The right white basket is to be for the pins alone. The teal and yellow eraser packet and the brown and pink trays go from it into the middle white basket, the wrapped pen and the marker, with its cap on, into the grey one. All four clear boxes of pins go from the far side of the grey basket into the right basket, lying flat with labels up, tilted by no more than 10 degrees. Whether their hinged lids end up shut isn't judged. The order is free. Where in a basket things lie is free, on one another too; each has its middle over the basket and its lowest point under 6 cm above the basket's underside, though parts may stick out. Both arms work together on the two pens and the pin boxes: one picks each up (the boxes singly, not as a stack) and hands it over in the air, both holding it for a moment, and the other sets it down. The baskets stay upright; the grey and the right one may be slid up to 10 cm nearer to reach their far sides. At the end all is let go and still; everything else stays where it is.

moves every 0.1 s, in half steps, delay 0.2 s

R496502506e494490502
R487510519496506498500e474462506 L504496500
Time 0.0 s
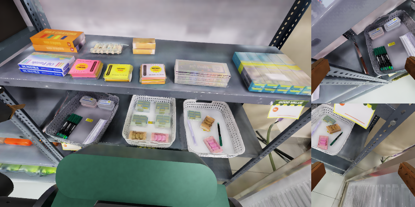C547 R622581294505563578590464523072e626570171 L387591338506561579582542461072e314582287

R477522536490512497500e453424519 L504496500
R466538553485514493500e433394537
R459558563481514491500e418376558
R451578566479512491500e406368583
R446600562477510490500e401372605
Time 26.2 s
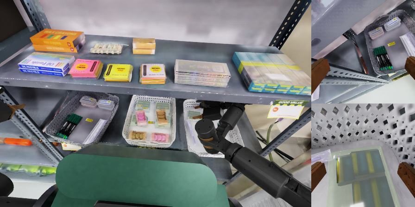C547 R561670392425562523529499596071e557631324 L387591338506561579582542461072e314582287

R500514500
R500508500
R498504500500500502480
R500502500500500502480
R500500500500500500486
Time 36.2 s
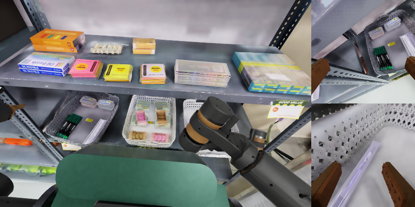C547 R555667364451552570582501557037e528585303 L387591338506561579582542461072e314582287

R490518507
R492518507496500496500
R494520504e511484507
R492514505e519480513
R494510504
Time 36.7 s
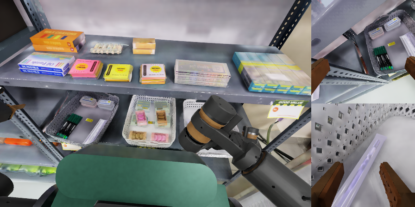C547 R553672365453556568582500557034e528583303 L387591338506561579582542461072e314582287

R498506504
R506504502498504500484
R514504501500508500484e513484509
R516504503500508500492e517482511
R516502503500508500500
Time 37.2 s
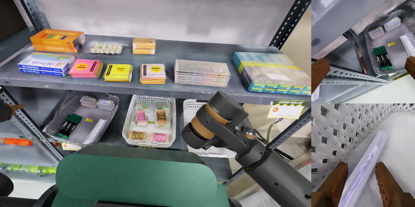C547 R554673367454555570584500555021e531580304 L387591338506561579582542461072e314582287

R510502501500506500479
R502502500500502500480
R502502500500502498489
R502500498498500500491
R502500498498500500491e506498506
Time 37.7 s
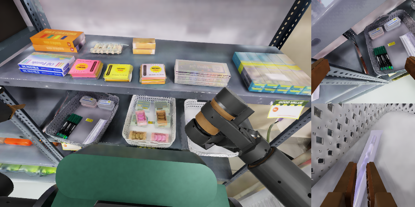C547 R556673367457555572586500551009e532578305 L387591338506561579582542461072e314582287

R500502500500500500491
R500486500
R502470498502502500491
R506452498506504502492
R510442497508506501492e503460480
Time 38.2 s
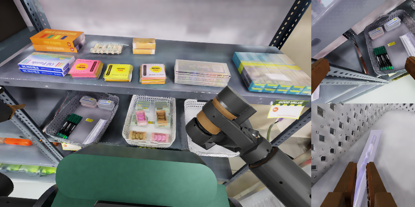C547 R556669366458555572586500551008e532575303 L387591338506561579582542461072e314582287

R512444497510508501492e505460482
R512446497510508503492
R508472497506504502492
R502492502
hold
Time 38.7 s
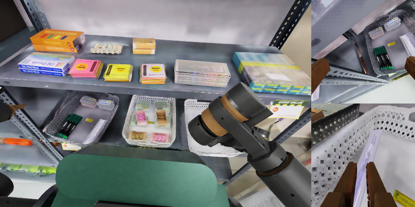C547 R559657366461549578589498546008e532568299 L387591338506561579582542461072e314582287

hold
R496500498e504494500
R482498499502494498492e514476499
R460488501508488493492e524454494
R442476500511484491492e533436486
R424462502514480493492e539426479
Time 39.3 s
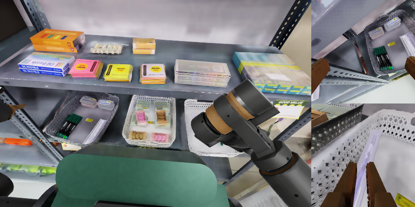C547 R555657366459548577587494550008e535563298 L387591338506561579582542461072e314582287

R414450502516478495492e542426473
R414444498518478495492e538432469
R425446495516482495492e532446472
R454462497510488497492e521466480
R482484499504496502492e508488493
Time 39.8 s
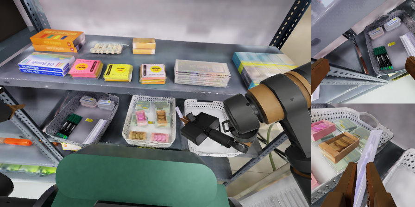C547 R533645365447541575574480564008e543547293 L387591338506561579582542461072e314582287

R496496500
hold
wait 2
R488506499502496496492e500500500
R451516492503486488492e500498498
R406522483507472479492e502492494
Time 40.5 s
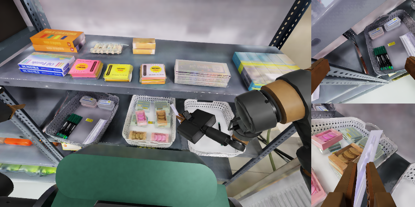C547 R528644365445540573571476567008e546543290 L387591338506561579582542461072e314582287

R372520473510462475492e502492494
R355512467514458475492e504490494
R353500461520456476492e504490496
R365488462521460480492e506490496
R393484466517470485493e506490496
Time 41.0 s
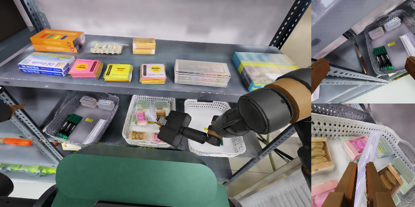C547 R493647356432546556534452581007e546541289 L387591338506561579582542461072e314582287

R434486479511482491493e504494496
R473492492504494498493e500498498
R496498498
hold
hold
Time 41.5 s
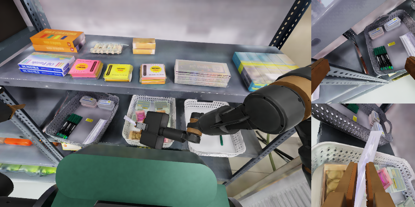C547 R481645352428547552522445581007e548540289 L387591338506561579582542461072e314582287

hold
R496496500504496498493e511498507
R488488499511488491493e527492518
R488486499511486491493e531490518
R494490500504494498493e517496509
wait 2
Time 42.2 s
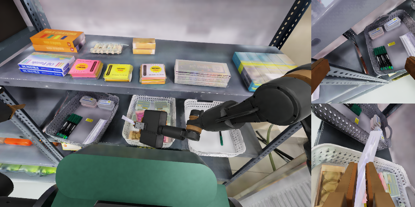C547 R480643352427547549513439578007e553539293 L387591338506561579582542461072e314582287

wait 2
R504506500492504503493e524502522
R514516503477512508493e575506567
R516518503473512510493e586512576
R508508501484506507493e545508539
hold
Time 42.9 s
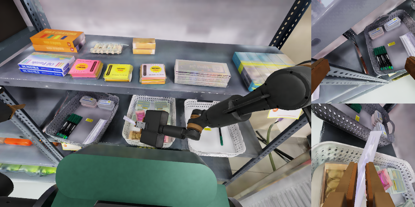C547 R482646353428550548521450584007e560539299 L387591338506561579582542461072e314582287

hold
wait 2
L506510504498504502500e500502504
L523536510491516511500e503504514
L543570515482530521500e508504527
L559604514474542528500e513510541
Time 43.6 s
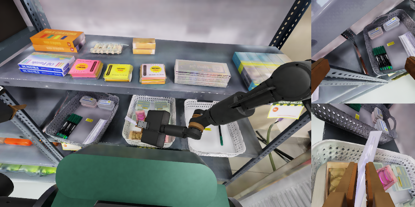C547 R482646353428551547522452585007e565540303 L389594339509563577578544455072e315583289

L572630503470554530500e516518549
L579646482466562529500e516526555
L579652462466566523500e518536555
L576644442467566514500e518544551
L567630427469560508500e517546547
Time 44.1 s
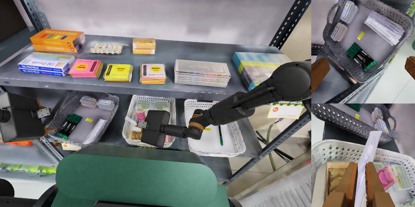C547 R482646353428551547522452585007e565540303 L410628337524584548529541414072e318588300

L557604426472552504500e517542539
L541576435478540502500e512536529
L523542458488524499500e507524516
L507516483496508498500e500510504
L500504498
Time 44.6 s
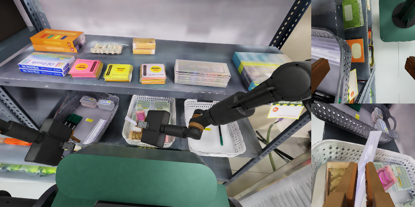C547 R482646353428551547522452585007e565540303 L423652320535592516487522403072e322598309

hold
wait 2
L507498508502504500500e507502510
L526492528510516499500e520510531
L552488552518528497500e536526554
L577484569523538492500e553548570
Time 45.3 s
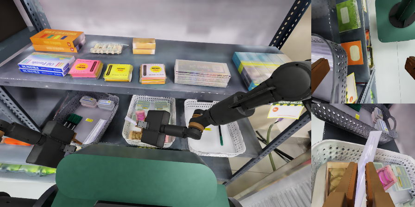C547 R482646353428551547522452585007e565540303 L426652323536592517481525405072e325602313

L602484575529544488500e570574579
L620486579531542484500e586600578
L628490579529538482500e599622565
L624496573527534480500e604638545
L611506568522524478500e601644517
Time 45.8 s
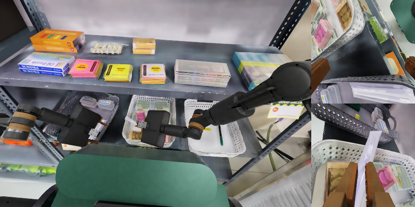C547 R482646353428551547522452585007e565540303 L453646346555579526454555430072e343621328

L591518560517514481500e594636495
L566528547511508485500e583618480
L545528537505504490500e564590475
L526520520502502494500e539552483
L510506505e514518493
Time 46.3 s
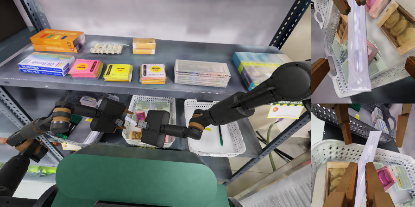C547 R482646353428551547522452585007e565540303 L475650362570565530455572448072e364651331

L504502498
hold
hold
hold
L503494492500500500474
L507488483500498500474
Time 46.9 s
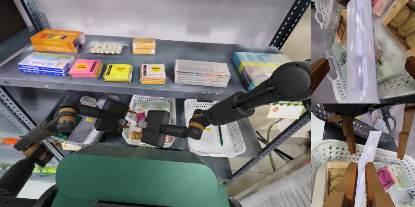C547 R482646353428551547522452585007e565540303 L476651363570564530456573448068e369655330

L510484477500498500483
L512480473500500500494
L507486485500502500460
L504496498500500500460
L500500500500500500462
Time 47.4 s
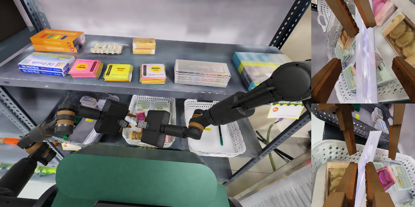C547 R482646353428551547522452585007e565540303 L478647358570564531456573448038e371654331

L500500500500500500474
L500500500500500500485
L500500498500500500492
L500500500500500500492
L500500500500500500492
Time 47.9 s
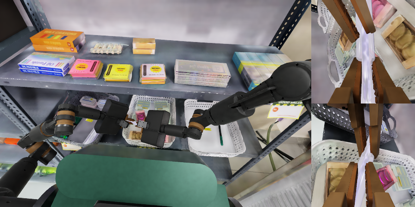C547 R482646353428550547522452585007e565540303 L478647358570565531456573447008e371654332

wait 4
R500500500500500500527
R500500500500500500527
R500500500500500500520
R500500500500500500509
hold
hold
hold
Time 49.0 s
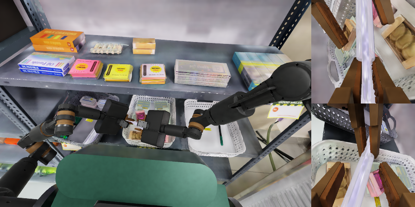C547 R482646353428550547522452585033e565539302 L478647358570565531456573447008e371654332

R502490494500500500538
R505480488500500500538
R509474485500500500528
R511470483500500500517
R505482490502500500506
R500494498
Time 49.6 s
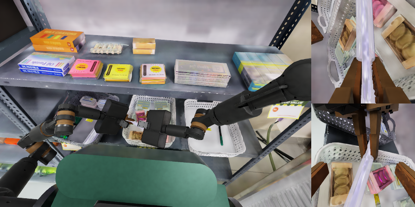C547 R484641350428551547521452585071e567537300 L478647358570565531456573447008e371654332

hold
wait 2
L498498504500496500493e504504500
L487492515498486496493e512514495
L474484528493472490493e521528488
L459480539487458487493e533540482
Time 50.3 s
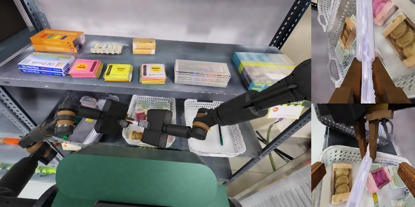C547 R484640349428550547521451585071e567535298 L477646360569564534460573445008e374656330

L441482544483448481493e544548475
L419488548476436476493e550556466
L399504544468426470493e555558458
L382520535463420467493e559560452
L371542517457416463493e560558445
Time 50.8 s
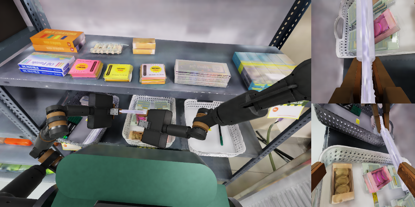C547 R484640349428550547521451585071e567535298 L456643373554561558513562423008e384668323

L371564495455416463493e556552442
L378578475453420465493e552546442
L393584458453426467493e550538446
L418574450462438475493e541528453
L442560452471454482493e531520464
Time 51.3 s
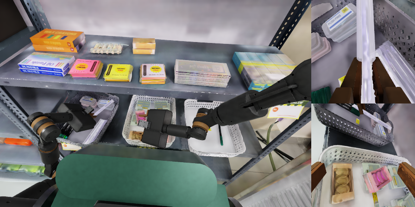C547 R484640349428550547521451585071e567535298 L421660371526574562583516447008e397681310

L470536470481474489493e518510479
L491512491494492494493e506504494
hold
hold
hold
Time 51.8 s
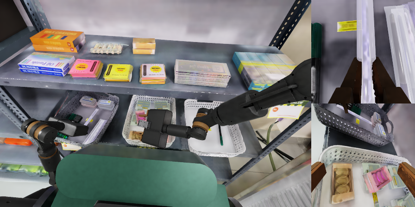C547 R484640349428550547521451585071e567535298 L413668364519581555594501466008e403685304

hold
L500508500496500502493
L500516500492500503493
L500516500494500502493
L500516502496500502493
L500516500
L500514500
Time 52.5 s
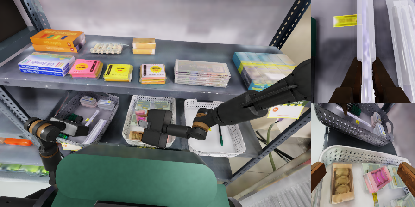C547 R484640349428550547521451585071e567535298 L413671364518583552594501466008e403685303

L500508500498500500521
L500502500498500500521
L500498500500500500514
hold
hold
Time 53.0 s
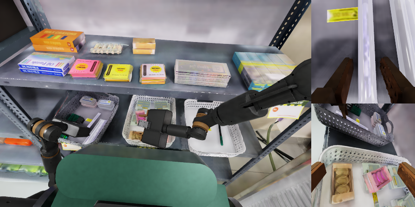C547 R484640349428550547521451585071e567535298 L413673364518584551594500466028e402686302

hold
hold
L500484500502500500540
L500466500504502498540
L501456510511506491534
L501450518519510487523
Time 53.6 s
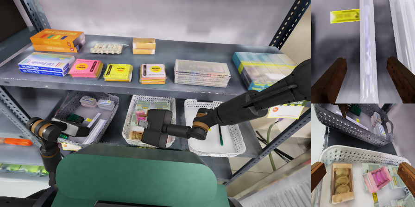C547 R484640349428550547521451585071e567535298 L413670364518584552594501465049e403685304

L501472510512506493511
L500494502
hold
hold
hold
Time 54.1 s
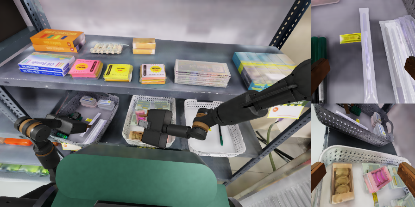C547 R484640349428550547521451585071e569534298 L413664366526578558592498461072e403683307

R527506512492512503500e508498499
R595520541477542508500e524490496
R671532566461576515500e542484493
R725536564454598523500e555480490
R742536544458604527500e559480488
R708530519468590524500e549484488
R631516502481556517500e531490492
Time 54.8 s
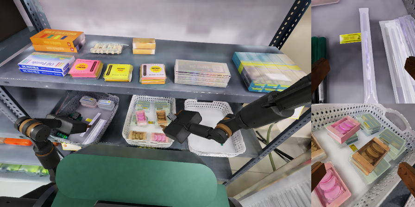C547 R536649363466563570586491550071e577531296 L413664366526578558592498461072e403683307

R550504498494520504500e512496495
R510500499
hold
hold
hold
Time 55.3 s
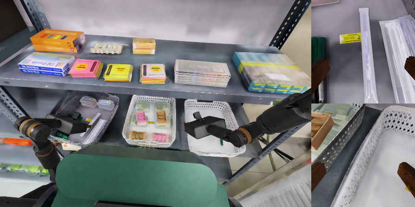C547 R548651363475565572594498535071e583530295 L413664366526578558592498461072e403683307

R554524502492520501500e505506508
R674568495474566502500e509514519
R753588471466598502500e512518525
R702562461478580500500e510516521
R581524478492532499500e505506510
R514504495
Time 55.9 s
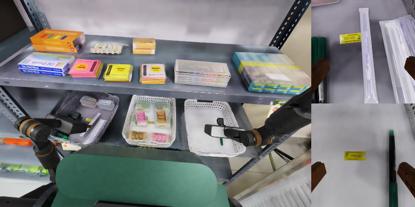C547 R589665359513578562598501478071e584532298 L413664366526578558592498461072e403683307

hold
hold
hold
R500508502500502500464
R502516504500502500464
R502518506498502500474
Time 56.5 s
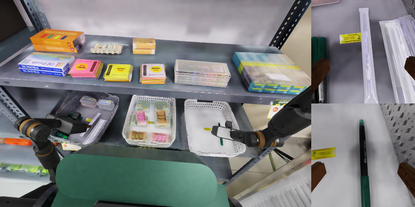C547 R591666358514578561597500476062e585533300 L413664366526578558592498461072e403683307

R502518506498502500485
R502518506500502500495
R502518504
R502518504
R502516504
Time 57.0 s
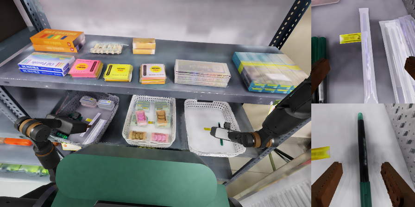C547 R591671360515579560597500475037e584537304 L413664366526578558592498461072e403683307

R502512504
R500508502
R500504500500500500463
R500500500500500500463
R500500500500502500473
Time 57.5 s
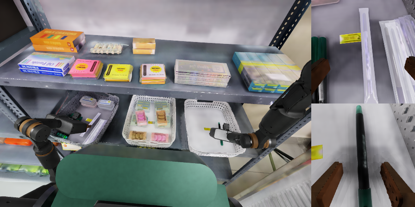C547 R592673360515578560597500475027e584540307 L413664366526578558592498461072e403683307

R500500500500500500484
R500500500500500500491
R500500500500502500491
R500500500500500500491
R500486498
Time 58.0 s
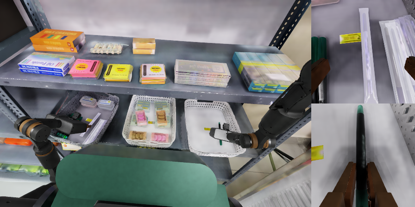C547 R592673360516579560597500474009e584538306 L413664366526578558592498461072e403683307

R500472496
R498456494502500504491
R495448492502498506491
R496446494502498506491
R496450494502500506491
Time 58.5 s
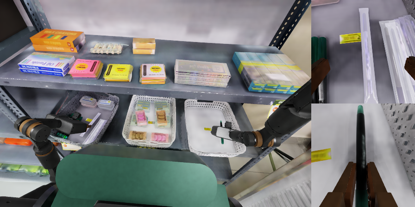C547 R592666359514579560597503474009e586534300 L413664366526578558592498461072e403683307

R498472498
R500492500
hold
hold
R475492510502486496491e488498497
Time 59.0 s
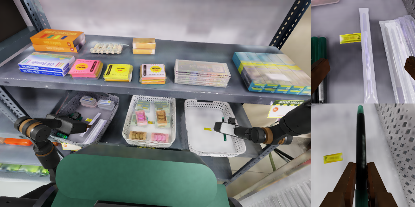C547 R591659358512578561597506475009e587528291 L413664366526578558592498461072e403683307

R408468533509452481491e459494485
R329442549519412464491e424490470
R262432536526384450491e396492455
R225438502532370440491e386498446
R220456460537370437491e385506440
R254476430538386443491e398514443
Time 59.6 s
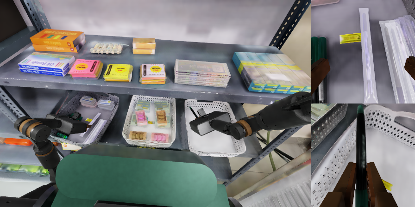C547 R540645365478567571576466555009e571527284 L413664366526578558592498461072e403683307

R310496422531410456491e420516452
R388502446518446475491e452512469
R460504479505482490491e481506487
R494500496
hold
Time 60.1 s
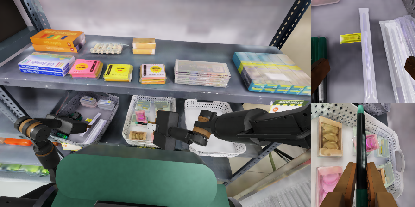C547 R499643351454563562510434575009e552529274 L413664366526578558592498461072e403683307

hold
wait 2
L519486509508512503500e496496506
L574452525527542512500e487490517
L634422524546572521500e478482528
L665420502552584524500e476478532
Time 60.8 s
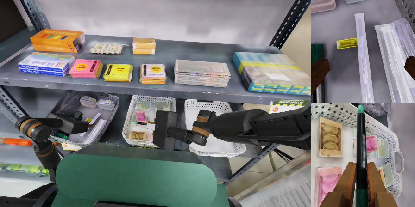C547 R499642351454563562510434575009e552529273 L426656369535571561580511441072e401681309

L657438478544578521500e480480528
L600466475527550512500e485486519
L535490487510518505500e492496505
L504500498
hold
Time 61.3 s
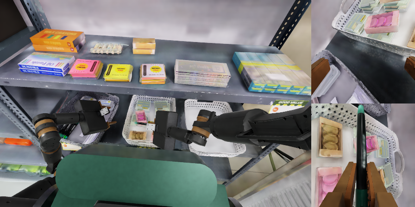C547 R499642351454563562510434575009e552529273 L453645366556560557543538418072e398678314

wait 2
L522500498504510502500e498498502
L576502490513534511500e495492510
L625510477521554518500e491482521
L640522466526562520500e488480523
L621534461521556516500e489482519
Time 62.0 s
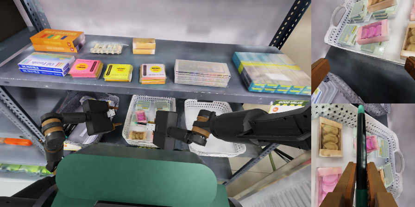C547 R499642351454563562510434575009e552529273 L469646363565559549519549415072e397676316

L574528471511534511500e495488512
L525512488502512504500e498494506
L504502500
hold
hold
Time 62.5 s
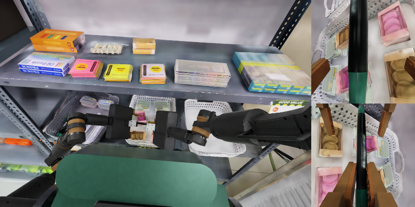C547 R499642351454563562510434575009e552529273 L486651357572560535491558419072e395673319

hold
L504488494500500500474
L507476487500500500474
L511468483502500500483
L513464481502500500494
